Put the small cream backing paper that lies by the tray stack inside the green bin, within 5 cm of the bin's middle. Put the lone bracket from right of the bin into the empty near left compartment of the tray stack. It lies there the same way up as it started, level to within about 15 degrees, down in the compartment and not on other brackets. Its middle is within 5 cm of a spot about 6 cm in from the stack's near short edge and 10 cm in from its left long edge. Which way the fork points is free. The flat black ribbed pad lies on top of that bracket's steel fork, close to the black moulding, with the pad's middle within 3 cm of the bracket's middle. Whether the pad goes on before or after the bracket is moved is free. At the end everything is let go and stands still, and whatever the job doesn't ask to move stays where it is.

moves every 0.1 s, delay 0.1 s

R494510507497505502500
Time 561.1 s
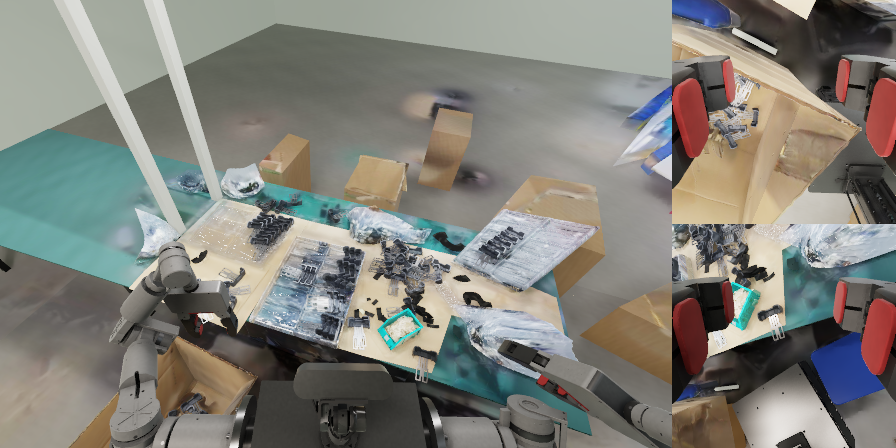C546 R636710324499582557578537449106e675671245 L401775374501600499600499501106e364712344

R488521513493510504500 L501502498
R484528517491514505500 L501502497
R482532520490516506500 L500501498
R481534520489516506500
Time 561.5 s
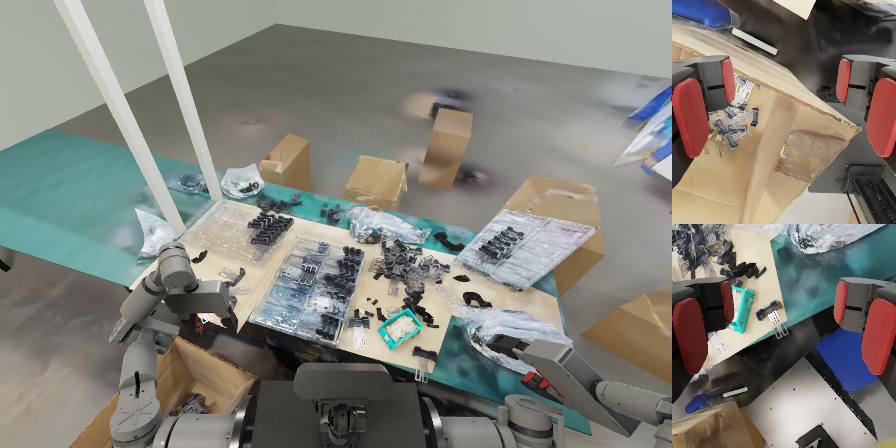C546 R630720331502588547562535430106e671662246 L401775374501600499600499501106e364712344

R481534520489516506500
R481534521489516507500
R480533521489516507500e473455526
R481534520489516506500e470456533
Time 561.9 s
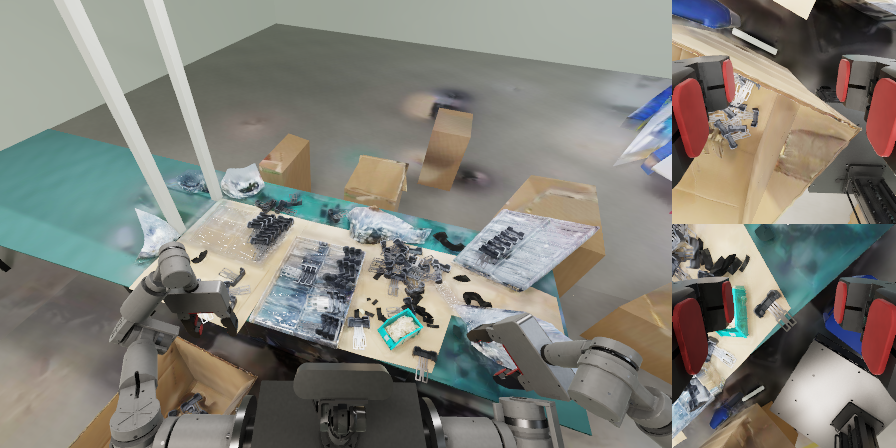C546 R622735340503595531539527412106e662644255 L401775374501600499600499501106e364712344

R481534520489516506500
R481534520489517507500
R481534520489517507500
R481534519489516506500
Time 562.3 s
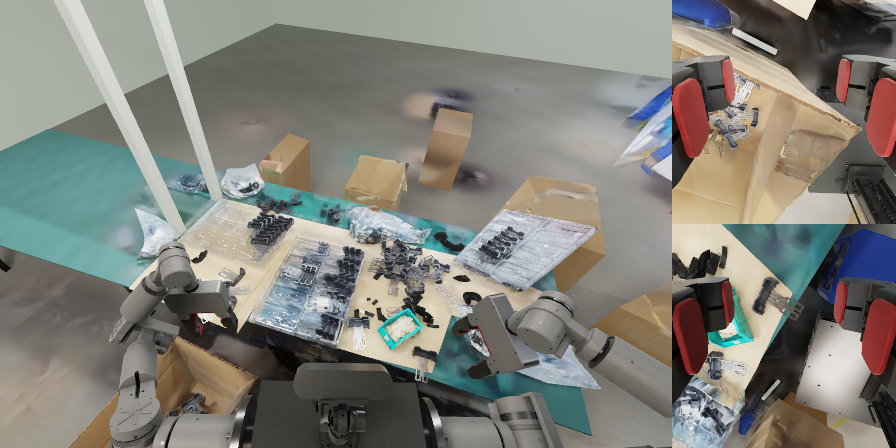C546 R614749349499599515513515402106e651631275 L401775374501600499600499501106e364712344

R481534519489516506500
R481534519489516507500
R481535519489516507500
R481538519489516506500
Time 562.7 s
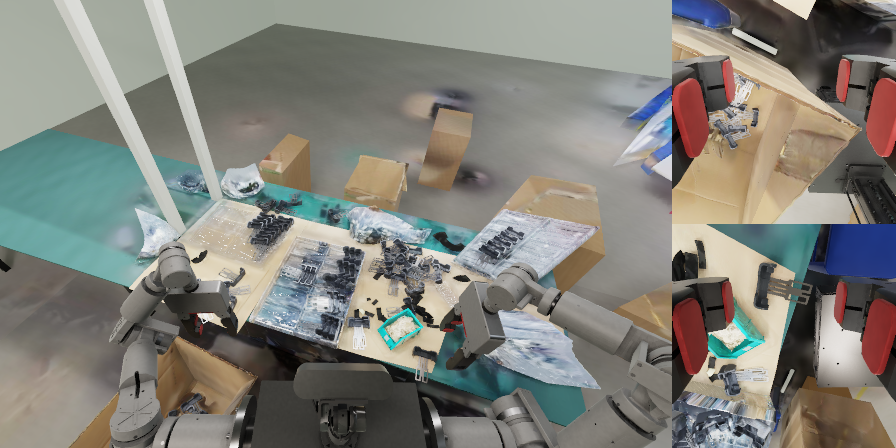C546 R606763359491600500487499401106e645631299 L401775374501600499600499501106e364712344

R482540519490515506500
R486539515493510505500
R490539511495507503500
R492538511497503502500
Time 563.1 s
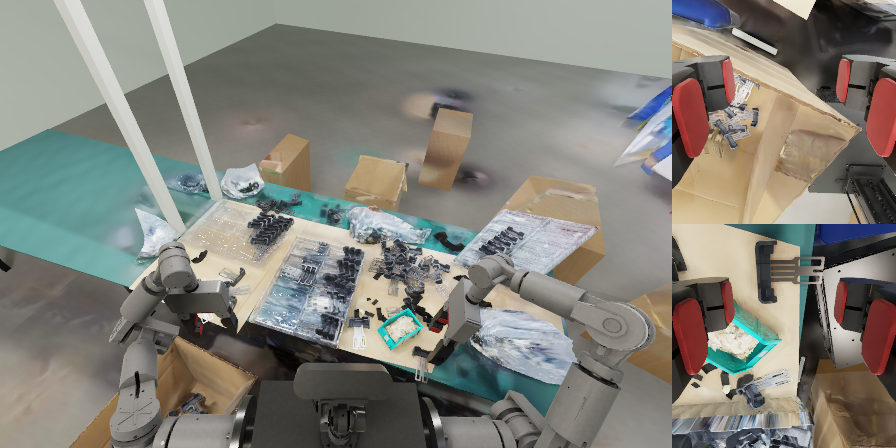C546 R600780366484598491471487405106e643638318 L401775374501600499600499501106e364712344

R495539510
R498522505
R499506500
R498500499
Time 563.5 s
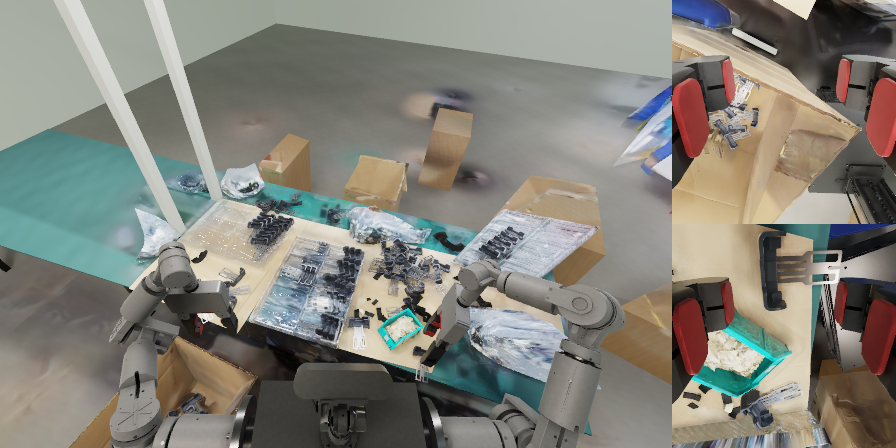C546 R600790369483598490470486406106e642643326 L401775374501600499600499501106e364712344

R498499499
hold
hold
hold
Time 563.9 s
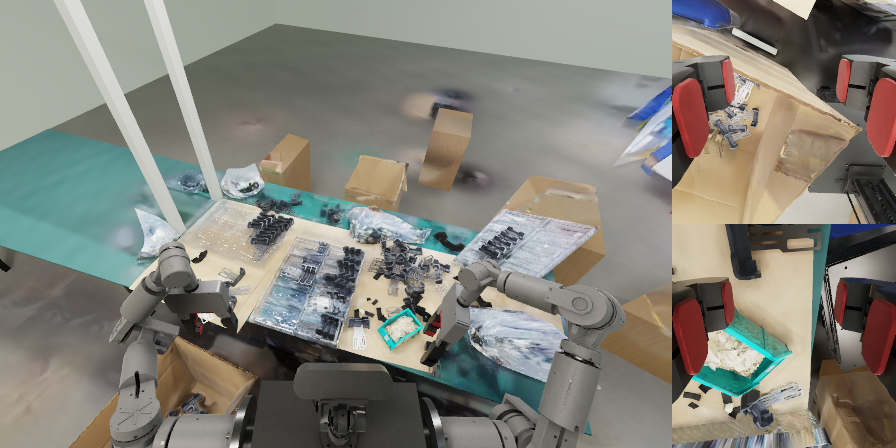C546 R600790369483598490470486406106e642643326 L401775374501600499600499501106e364712344

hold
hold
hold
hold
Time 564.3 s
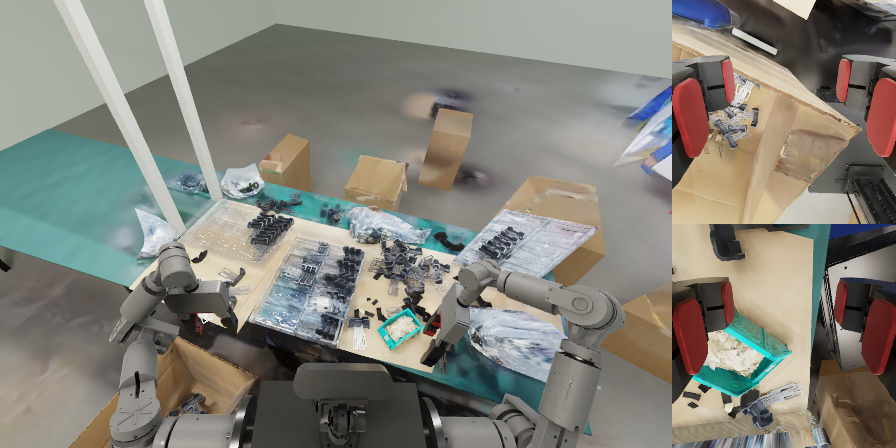C546 R600790369483598490470486406106e643644326 L401775374501600499600499501106e364712344

R514499503500499500500
R527498506500497500500
R534500510500496500500
R536503513500496500500
R530511518500496500500
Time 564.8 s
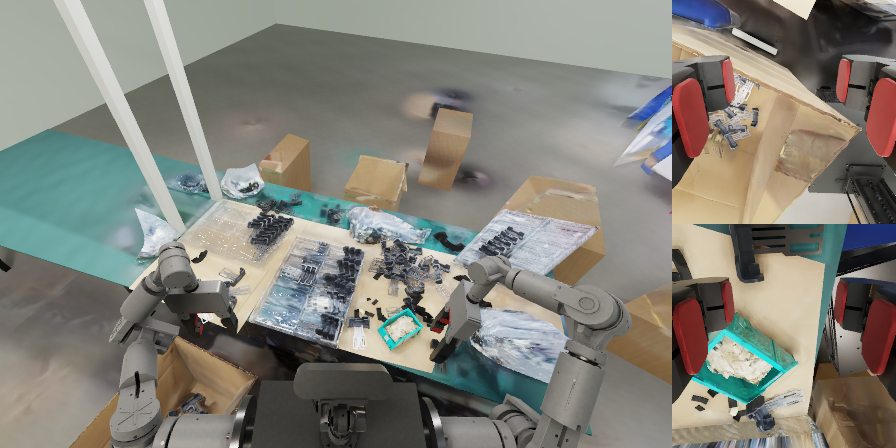C546 R612789373483598490476486404106e647647327 L401775374501600499600499501106e364712344

R522517522500496500500
R511511512
R502503502
hold
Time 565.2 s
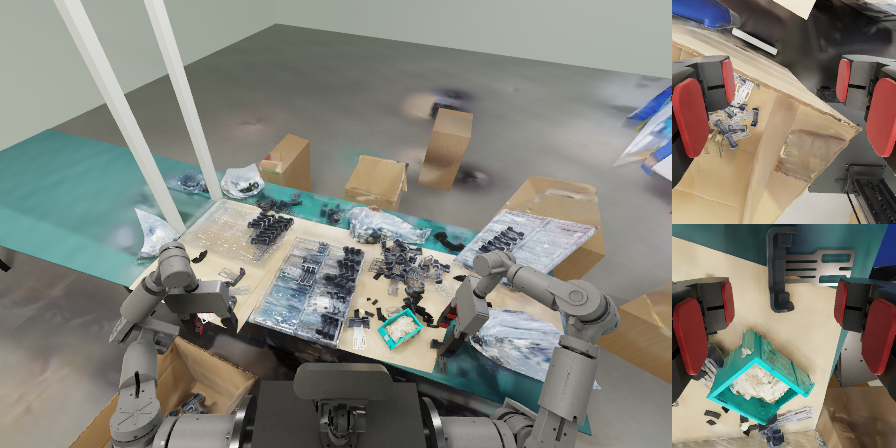C546 R618794379484598489480486403106e649653331 L401775374501600499600499501106e364712344

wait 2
R504505501499500500472
R507510502499500500472
R507512502
R508511502499500500506
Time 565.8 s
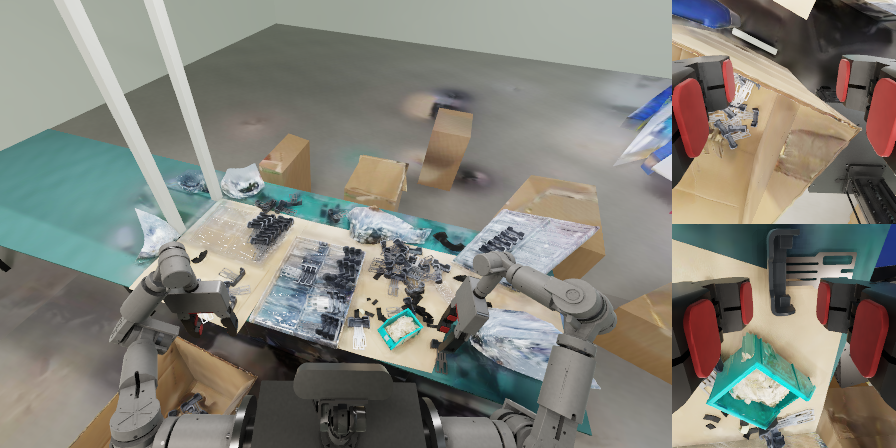C546 R620797378484598488480485403082e649655332 L401775374501600499600499501106e364712344

R506507502
R502509501500500500473
R500513500500500500476
R500514500500500500512
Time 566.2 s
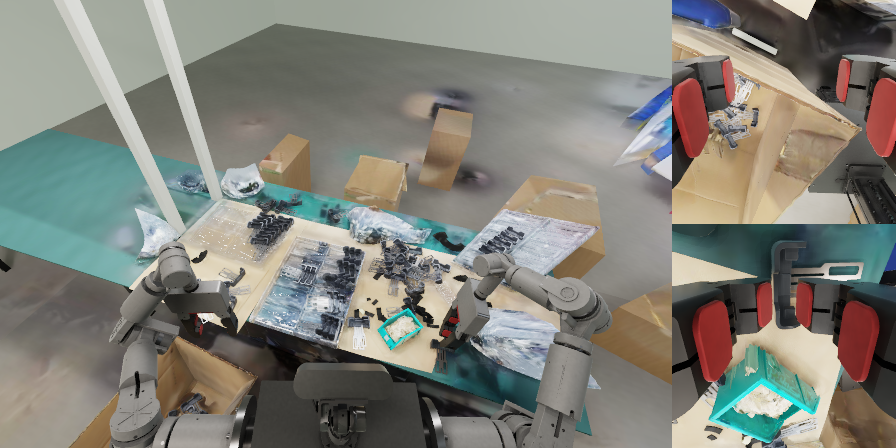C546 R622801379484598487479484403054e649658334 L401775374501600499600499501106e364712344

R500513500500500500485
R500513500500500500488
R500511500500500500496
R500508500500500500492
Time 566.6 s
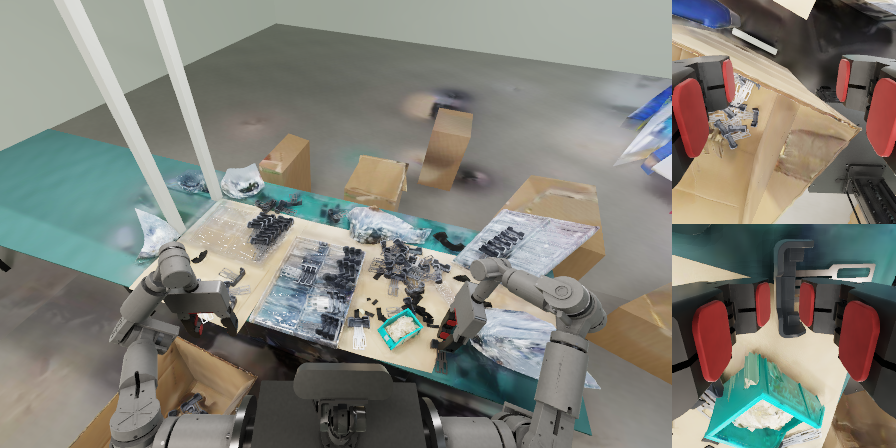C546 R621806379484598488479484403033e649660335 L401775374501600499600499501106e364712344

R500506500500500500489
R500505500500500500490
R501506498500500500485
R501506499
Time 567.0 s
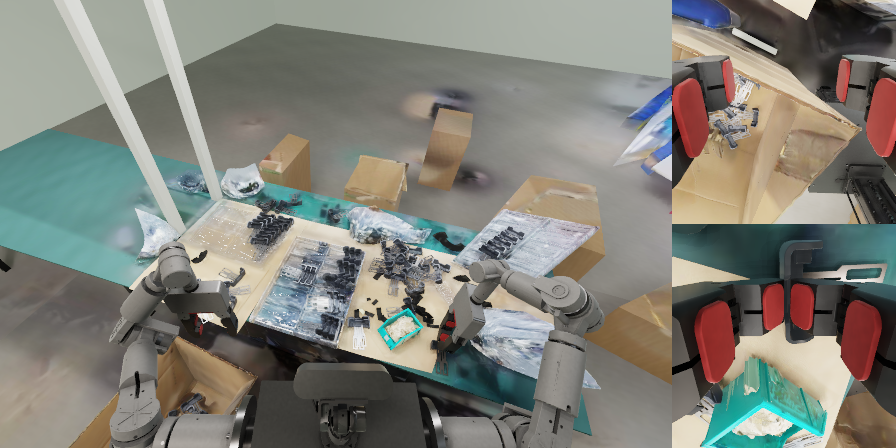C546 R621808379483598488480484403003e649662336 L401775374501600499600499501106e364712344

R501505500
R500504500
R500502500
hold
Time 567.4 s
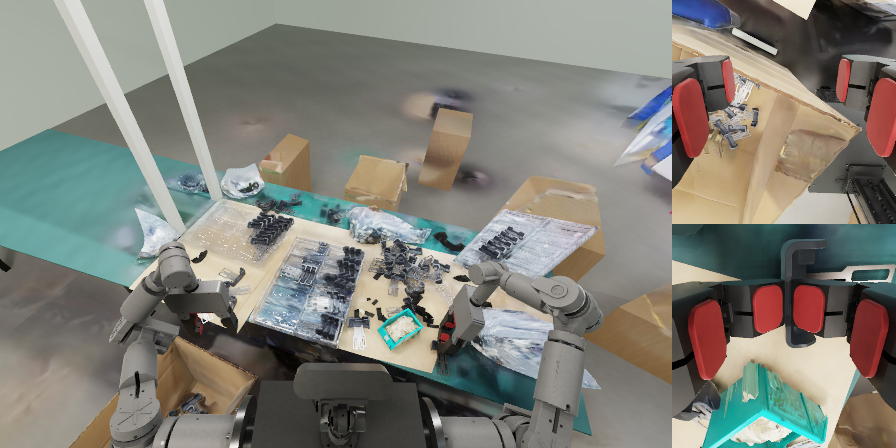C546 R621810379483598488480484403002e649662336 L401775374501600499600499501106e364712344

R500498501
R500496500
R500492500
R500488501
R500483500
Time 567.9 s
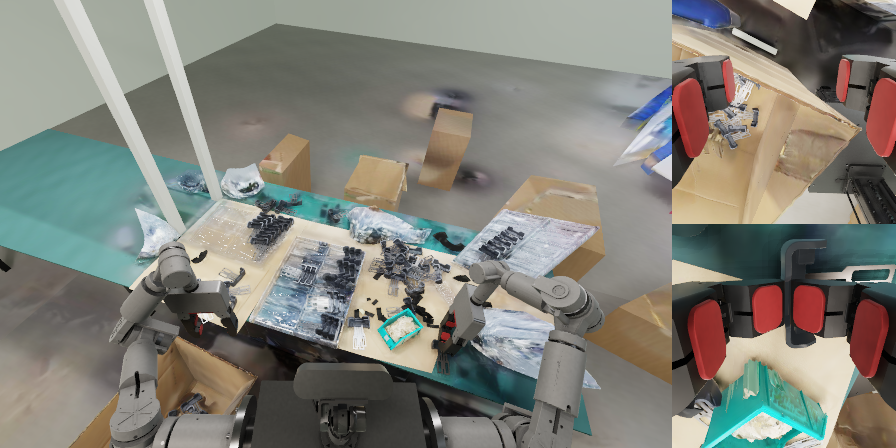C546 R622807379484598488480484403002e649660335 L401775374501600499600499501106e364712344

R500478500
R500471501
R500466500
R500479501
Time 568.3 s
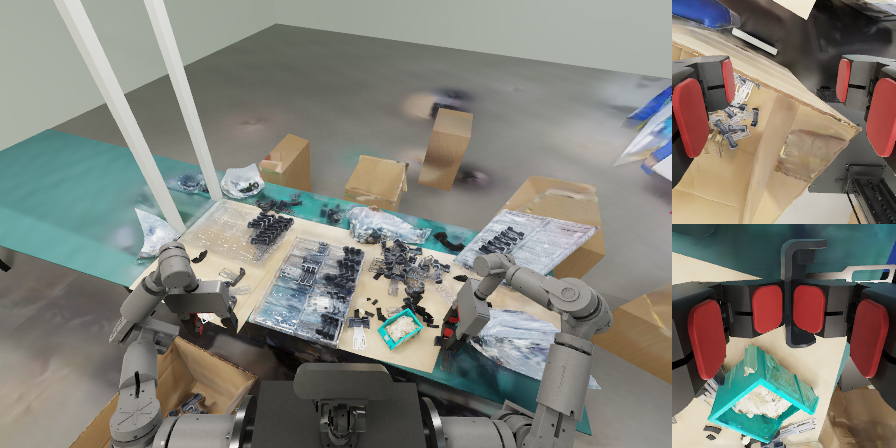C546 R622796379484598488480484403002e649656333 L401775374501600499600499501106e364712344

R500495500
hold
hold
hold
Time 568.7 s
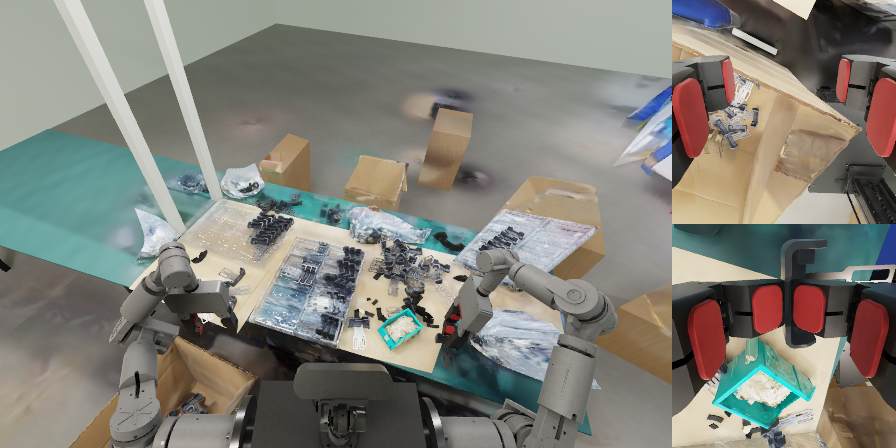C546 R622794379484598488480485403002e649654331 L401775374501600499600499501106e364712344

hold
R496486501499503501498
R492472501499506501498
R486459501499509502498
R481450501499511502498
R468456503498514503498
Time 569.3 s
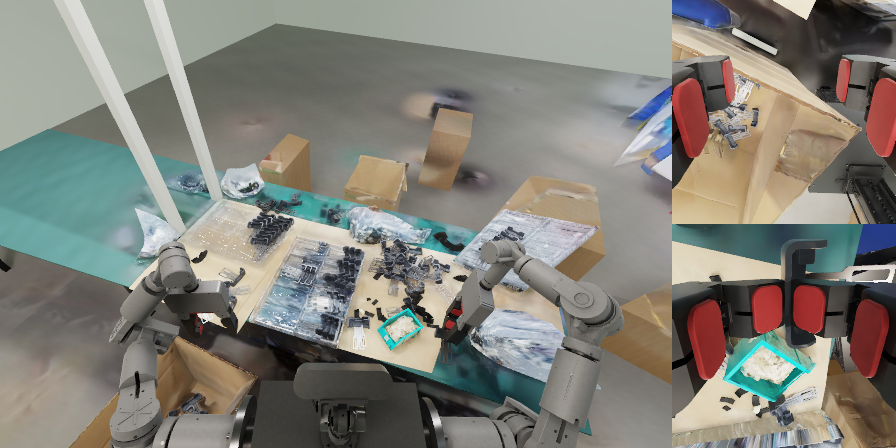C546 R616778380480597488467482407002e647649328 L401775374501600499600499501106e364712344

R456464505498517504498
R447479507498518504498
R443491509498517504498
R441497509498517504498
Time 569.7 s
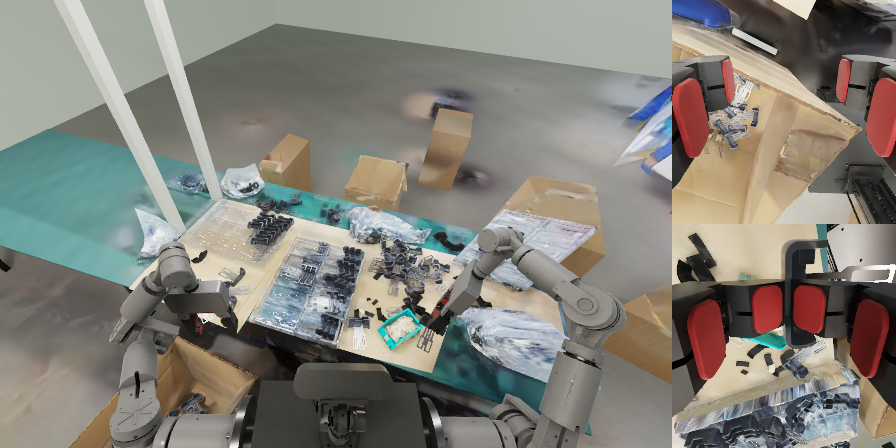C546 R595768383471595492445477420002e641643327 L401775374501600499600499501106e364712344

R441499509498517503498
R440499510498517503498
R440500510498517504498
R441500509498517504498
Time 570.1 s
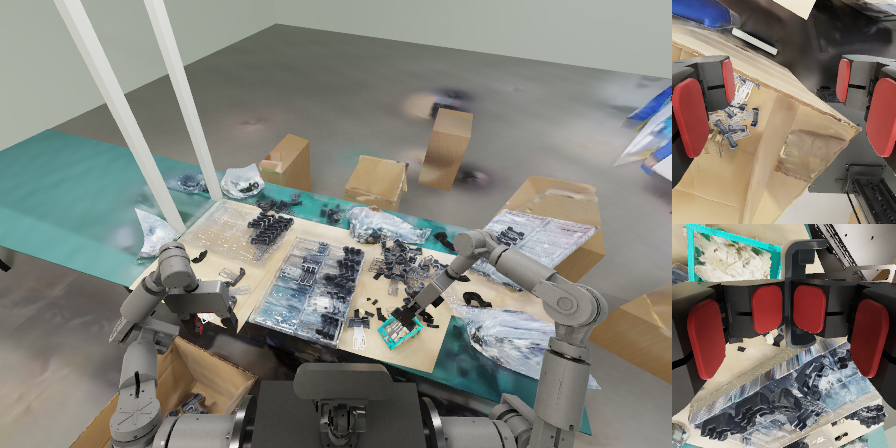C546 R569768387465594497428471437002e630641329 L401775374501600499600499501106e364712344

R441499509498517504498
R440499509498517504498
R440499509497517504498
R441499509497517504498
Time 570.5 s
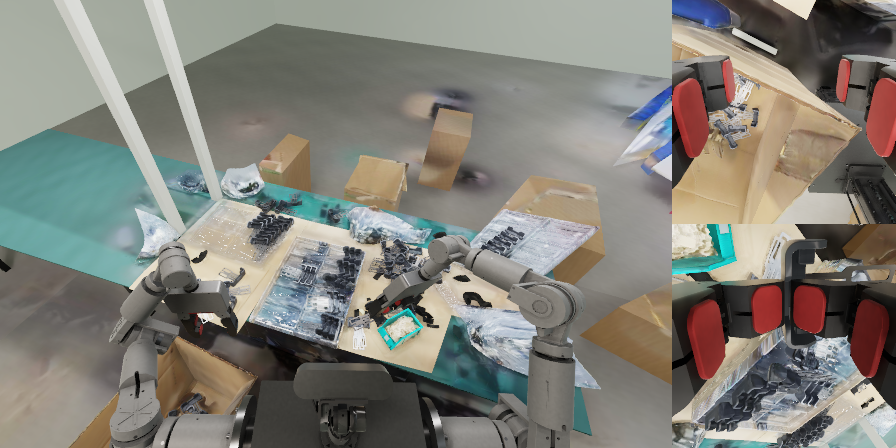C546 R544767391460591504416465459002e617638330 L401775374501600499600499501106e364712344

R441500508498517503498
R441500508498517503498
R440499509498517504498
R440499509498517504498
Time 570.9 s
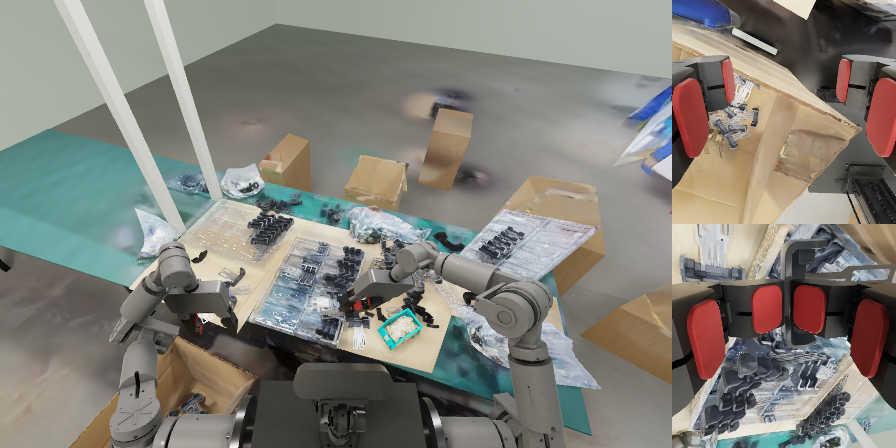C546 R518767395457589512410459484002e599639329 L401775374501600499600499501106e364712344

R440501507498517503498
R441501508498517503498e463513498
R441501508498517503498e482521513
R447504508499514503498
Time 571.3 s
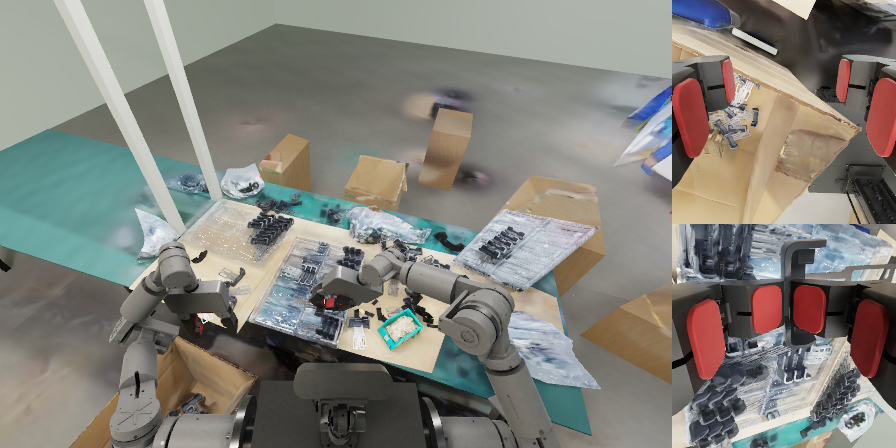C546 R492767399457588521412454510002e584645330 L401775374501600499600499501106e364712344

R455506510500511502498
R461512506499507501498
R466518504500504500498
R470522503
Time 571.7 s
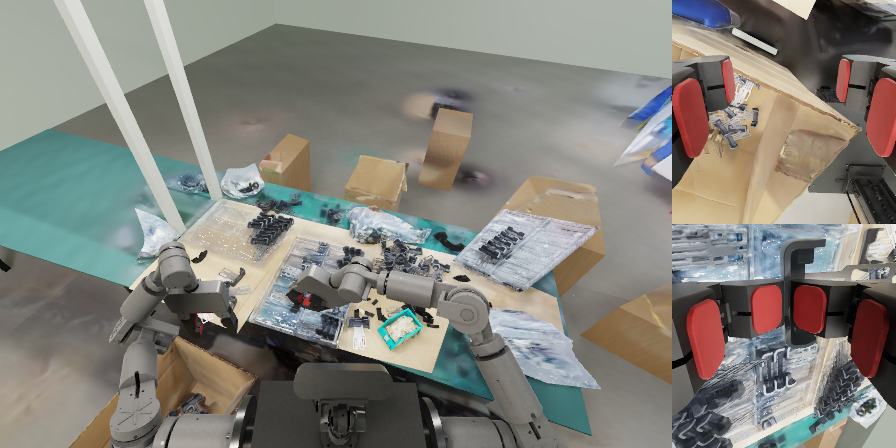C546 R474771402457587525415452521002e580663340 L401775374501600499600499501106e364712344

R472524503
R485515503
R498506503
R501501501e501497500
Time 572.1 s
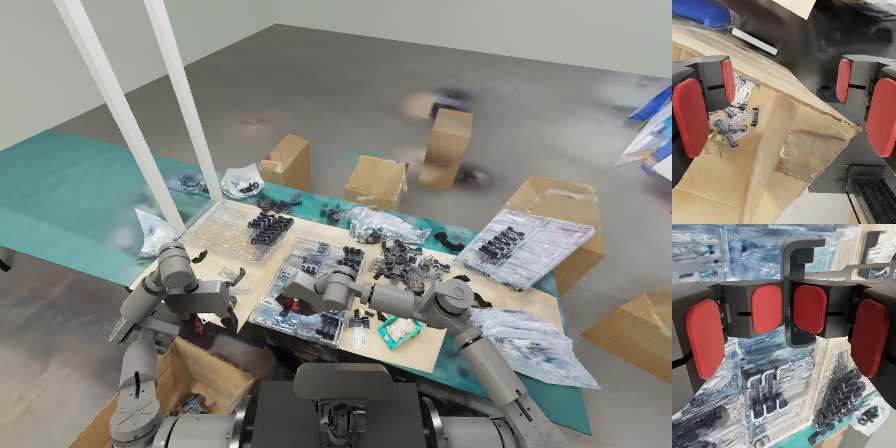C546 R466778402457587526415452521002e576683347 L401775374501600499600499501106e364712344

Re502493500
hold
hold
Re501495500
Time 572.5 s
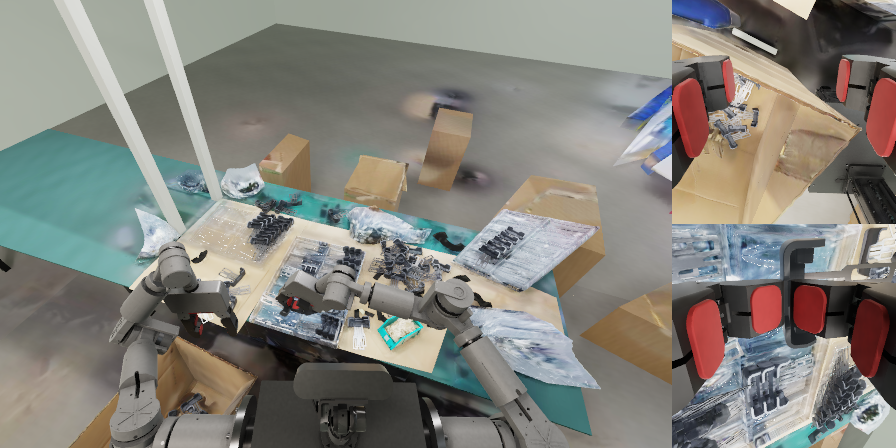C546 R466777402457587526415452521002e576684347 L401775374501600499600499501106e364712344

Re502493500
Re502494500
Re501494500
Re502494500
R500510499
R500520498
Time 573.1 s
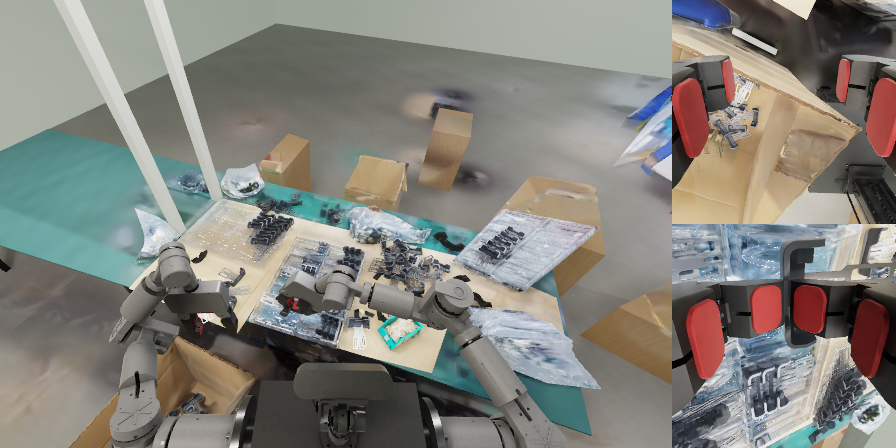C546 R466779402457587526415452521002e576685347 L401775374501600499600499501106e364712344

R500524499
R500522500
R500518500
R500514500
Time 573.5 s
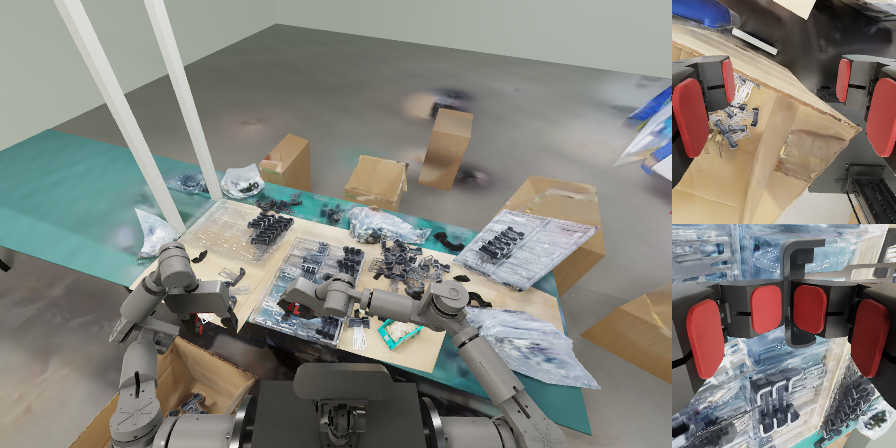C546 R467788402458587526415452521002e577690348 L401775374501600499600499501106e364712344

R500510500e502513502
R500508500e502513502
R500505500
hold
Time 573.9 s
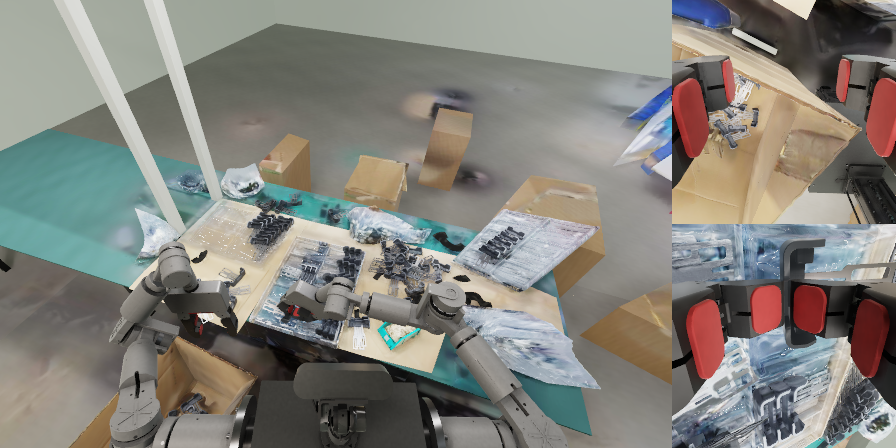C546 R466792402457587526415452521002e577693348 L401775374501600499600499501106e364712344

hold
hold
R500499499500500500514
R500498500500500500510
R499495500500500501523
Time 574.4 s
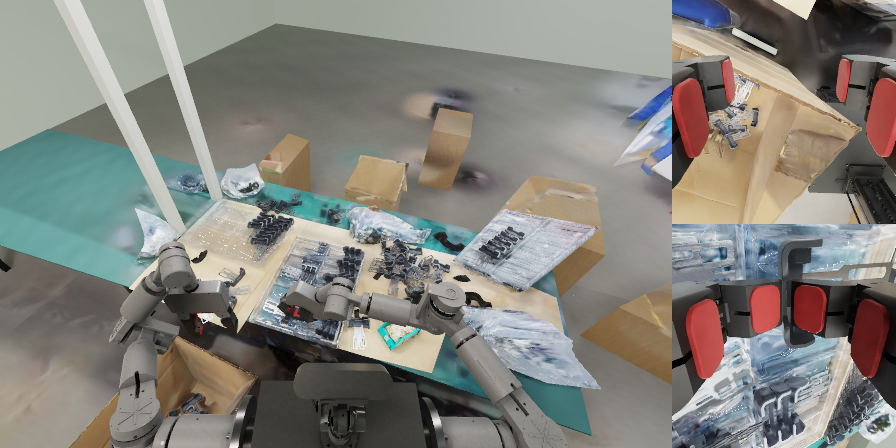C546 R466791401457587526415452521012e577693348 L401775374501600499600499501106e364712344

R499495499500500500520
R500492500500500500513
R501489500500500500517e501500500
R500478499500500500508
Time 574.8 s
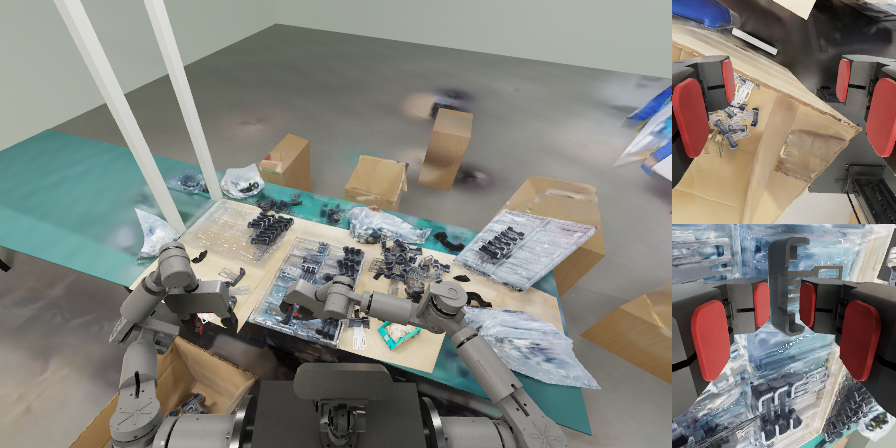C546 R466788401457586526415451521034e577691348 L401775374501600499600499501106e364712344

R501468500500500500510
R506461500500499500540
R511456500500499500540
R524465505505492499531
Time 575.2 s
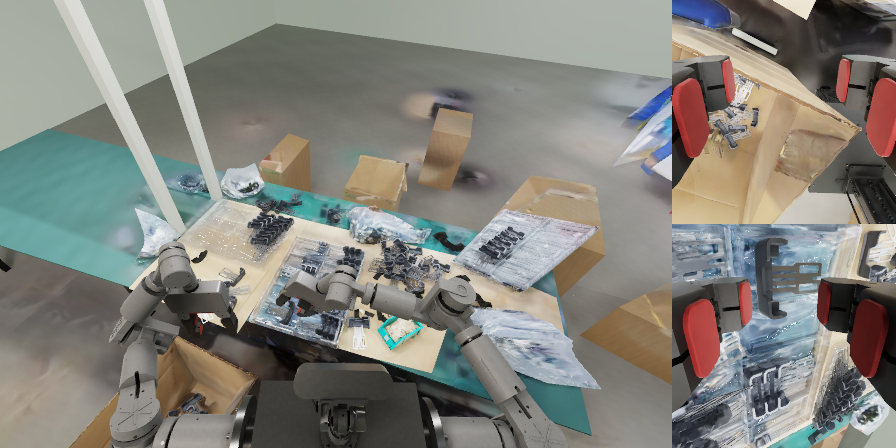C546 R469772402457587525415452521089e582686349 L401775374501600499600499501106e364712344

R533477508509485498518
R536489510510484498505
R534495512511484498500
R532498511511484498500
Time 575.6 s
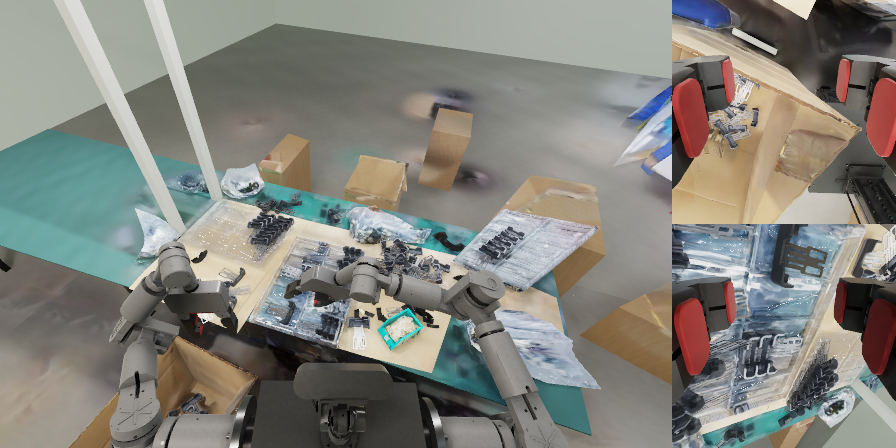C546 R483765405453584528412454492106e598682353 L401775374501600499600499501106e364712344

R532500510510484498500
R531501510510484498500
R532501511511484498500
R532500510511484498500e539500497
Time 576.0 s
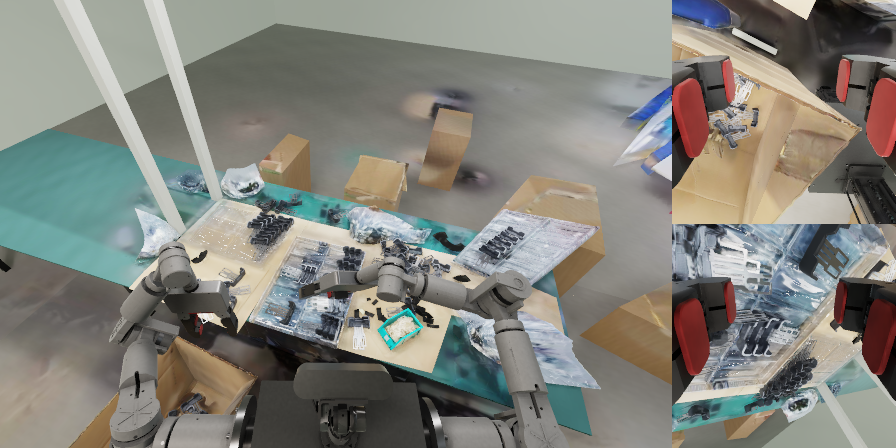C546 R496766409449581529416460463106e615684354 L401775374501600499600499501106e364712344

R532500510510484498500e537500495
R531500510510483498500
R531500510510483498500
R531501509510484498500
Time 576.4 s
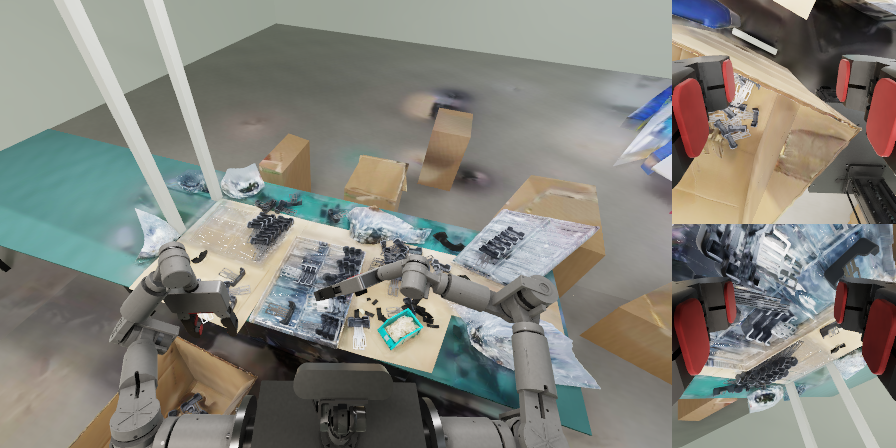C546 R509766413445579527428471437106e631686352 L401775374501600499600499501106e364712344

R531500509510484498500
R531500509510484498500
R531501508510484498500
R531501509511484498500
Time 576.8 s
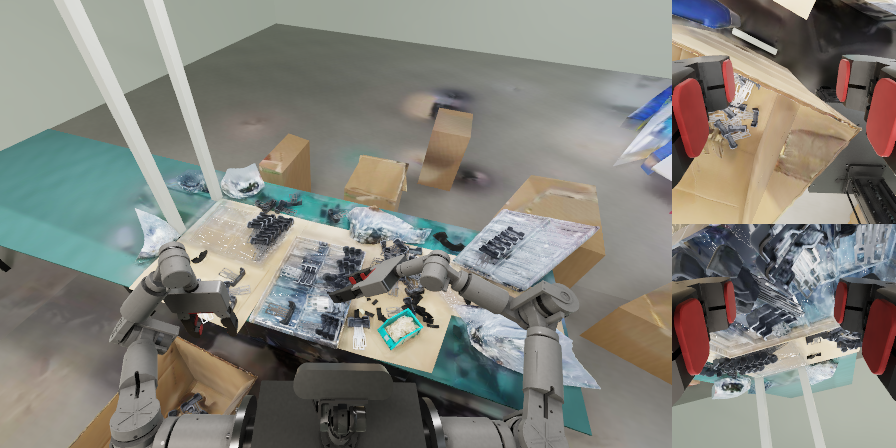C546 R522766417440576525446485417106e642689348 L401775374501600499600499501106e364712344

R531500509510483498500
R531500509510483498500
R530501508510484498500
R530507509510484498500
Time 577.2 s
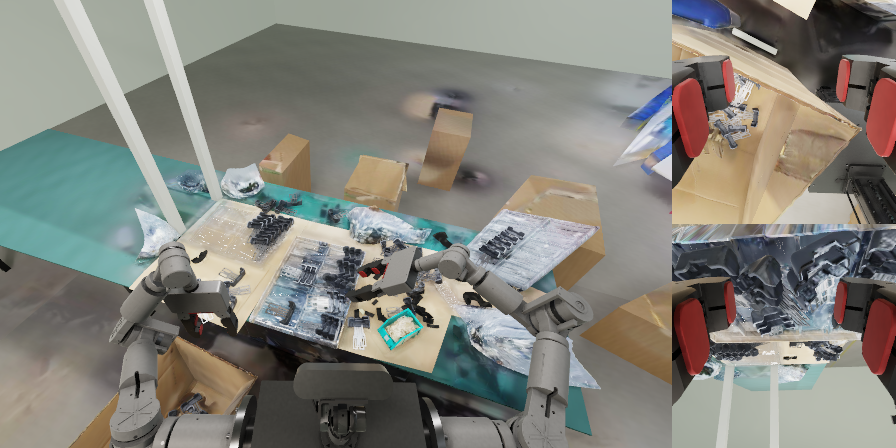C546 R535766421437575521469501405106e648693345 L401775374501600499600499501106e364712344

R530511510510484498500
R522522509508487498500e501509500
R514532508505490499500e497512502
R505536507502495500500
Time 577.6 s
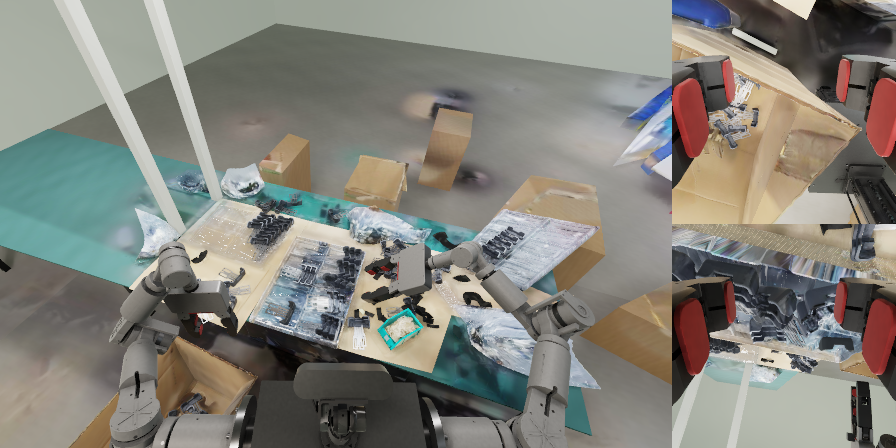C546 R546775426435574518489514402106e649698345 L401775374501600499600499501106e364712344

R499539505
R497538505
R496539504
R497522502
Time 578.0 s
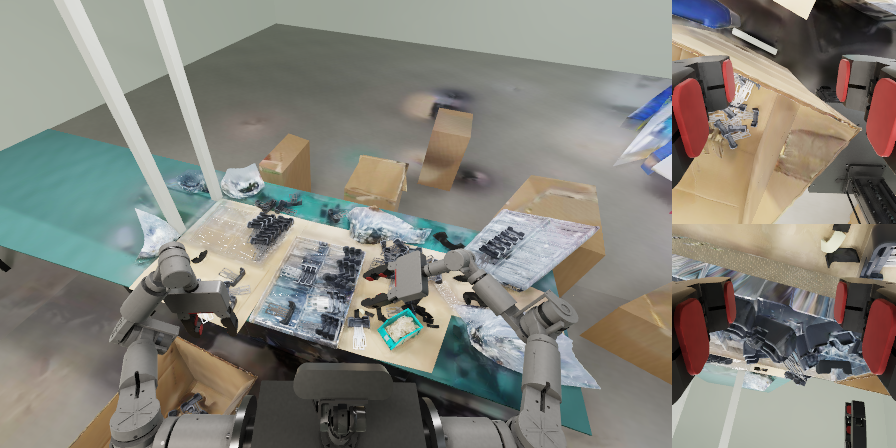C546 R545791428435574517490514401106e646704346 L401775374501600499600499501106e364712344

R499506500
hold
hold
hold
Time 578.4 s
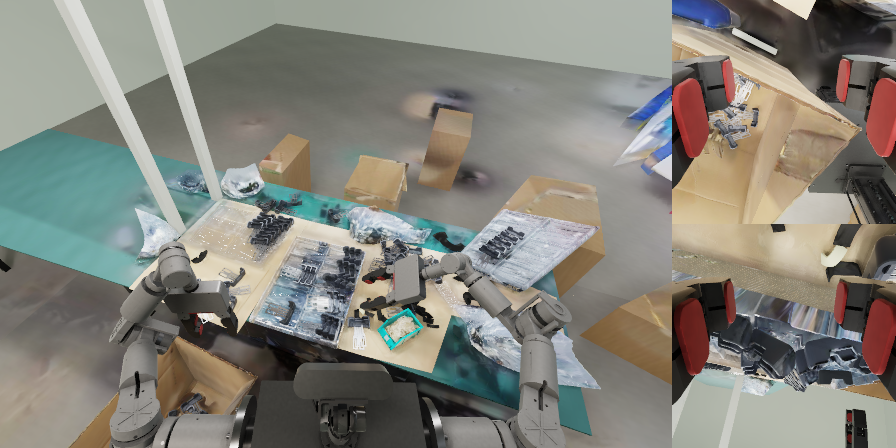C546 R545794428435574517490513401106e645706347 L401775374501600499600499501106e364712344

R498503500499502498500
R497506501497505496500
R496507501496505496500
R496508501497505496500
R496508501497505496500
